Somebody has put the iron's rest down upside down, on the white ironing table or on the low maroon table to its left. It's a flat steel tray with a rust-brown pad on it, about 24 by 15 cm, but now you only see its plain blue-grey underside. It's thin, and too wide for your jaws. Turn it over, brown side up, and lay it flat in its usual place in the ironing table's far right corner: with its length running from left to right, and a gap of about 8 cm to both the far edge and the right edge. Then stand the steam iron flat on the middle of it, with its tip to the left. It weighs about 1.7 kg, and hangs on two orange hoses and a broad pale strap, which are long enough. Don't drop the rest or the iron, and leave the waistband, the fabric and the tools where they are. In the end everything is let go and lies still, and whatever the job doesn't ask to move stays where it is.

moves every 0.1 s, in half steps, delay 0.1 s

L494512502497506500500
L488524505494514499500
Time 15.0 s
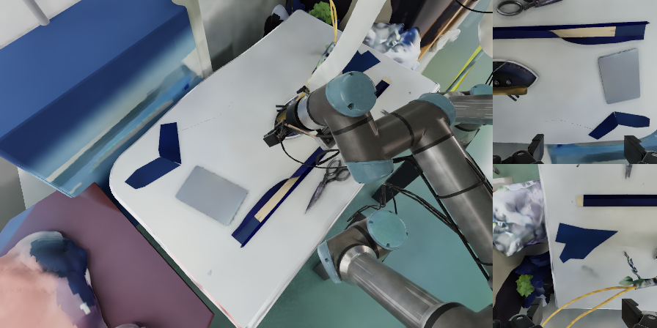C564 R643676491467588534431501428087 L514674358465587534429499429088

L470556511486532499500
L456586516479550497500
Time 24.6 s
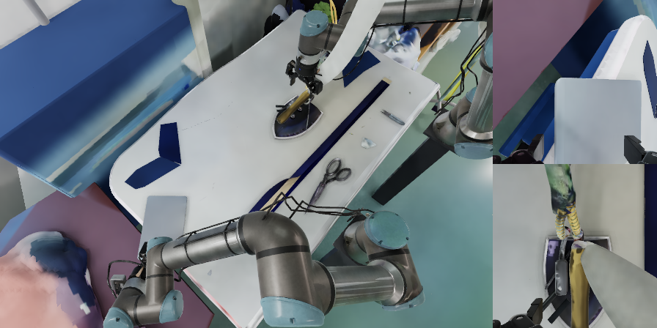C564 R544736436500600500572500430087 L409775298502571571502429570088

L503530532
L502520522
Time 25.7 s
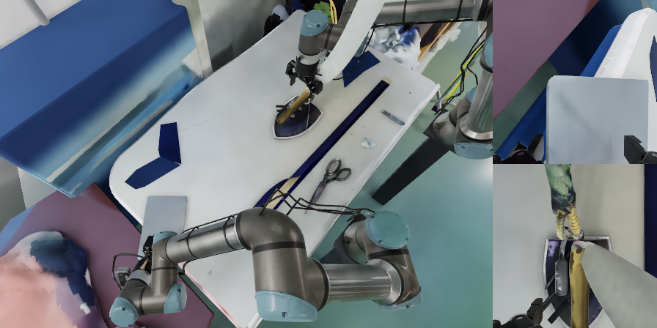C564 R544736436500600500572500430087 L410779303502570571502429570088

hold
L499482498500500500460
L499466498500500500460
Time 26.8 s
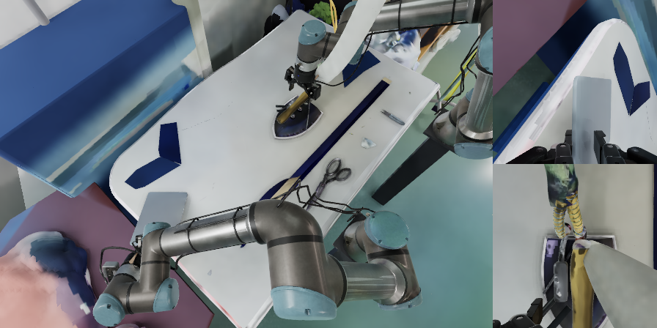C564 R543746437500600500572501430087 L410753306502571571501429571014

R500562497 L500350557500500500486
R502548499 L500362541501500502488
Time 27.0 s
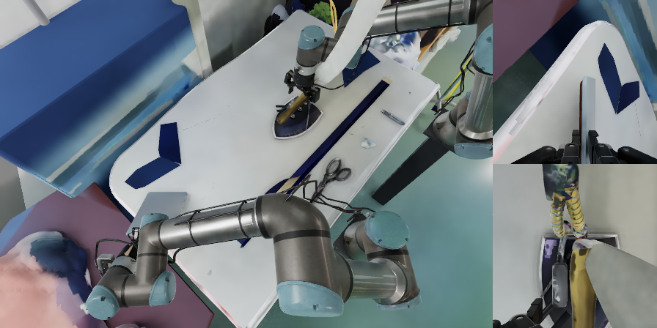C564 R543749437500600500572501430087 L410746309502571571501429571012

R502532499 L501398523501500502489
R502522499 L500430513501500502490
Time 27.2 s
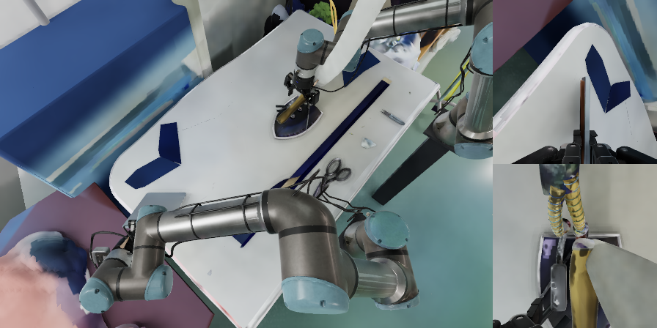C564 R543752437500600500572501430087 L410738312502571571501429571010

R502514499 L499458506501500502490
R502510499 L500476503
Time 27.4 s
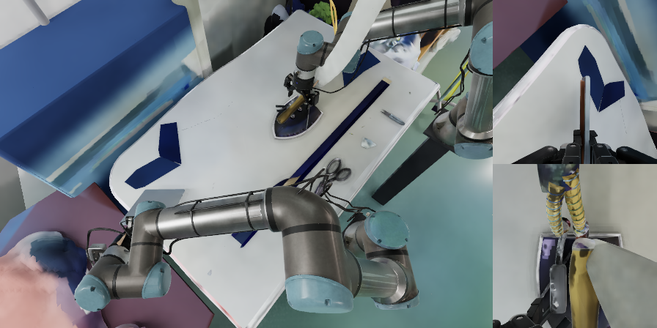C564 R543753437500600500572501430087 L410733313502571571501429571010

R502508499 L498484501
R502506499 L498488501
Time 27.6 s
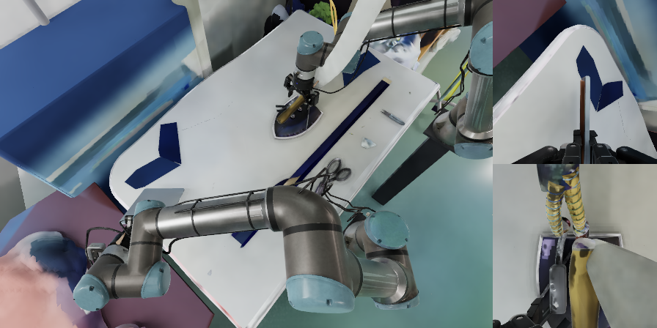C564 R543754437500600500572501430087 L410732313502570571501429570010

R502506499 L498492501
R502504499 L498494501
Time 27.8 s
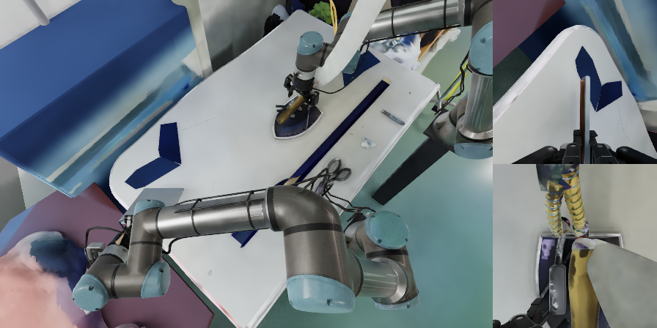C564 R543754437500600500572500430087 L410731313502570571501429570010

hold
hold
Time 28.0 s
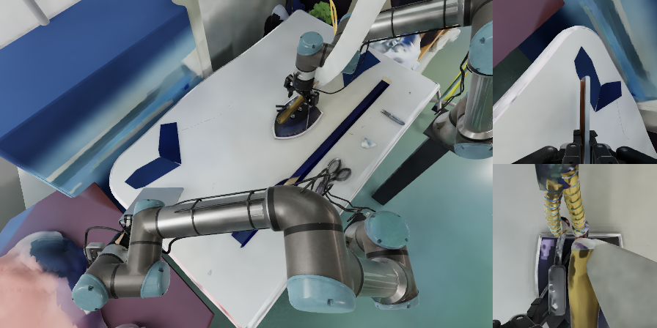C564 R544754436500600500572500430087 L410731313502570571502429570010

hold
hold
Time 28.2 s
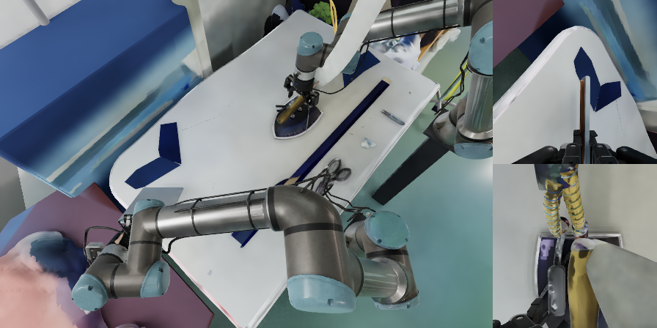C564 R544755436500600500572500430087 L410730314502570571502429570010

hold
R499498498500500500460 L501496502493494498490
R500498500500500500460 L504488505487488497490
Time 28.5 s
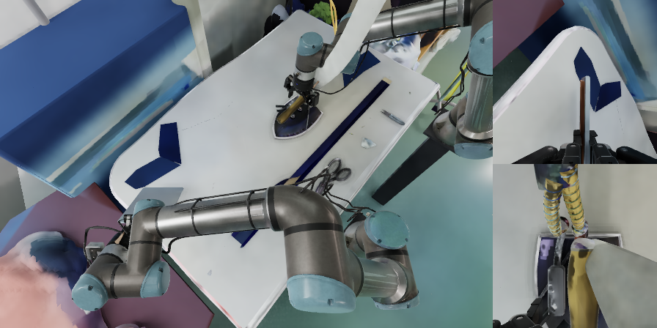C564 R544755436500600500572500430087 L410730314502570571501429570010

R500498500500500500460 L509466511471474493490
L512448518457460491490
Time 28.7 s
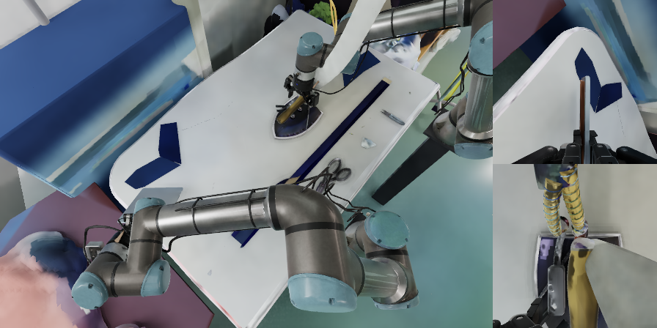C564 R544755436500600500572500431084 L410730314501572570500430572010

R498498501500500500460 L517432524446448488490
R498498501500500500460 L521420529437438487490
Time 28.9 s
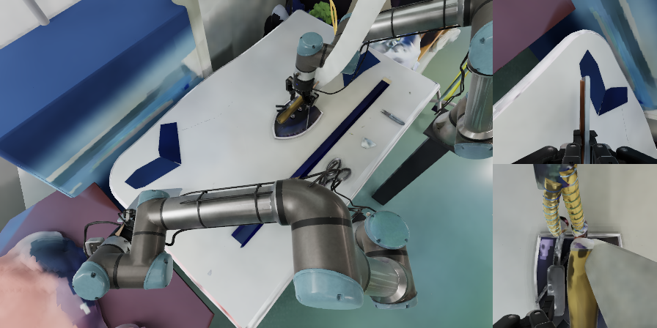C564 R544755436500600500572500431058 L411727315498577563493437577010

R498498501500500500460 L532418539438430484490
R498500501500500500460 L541418549439426483490
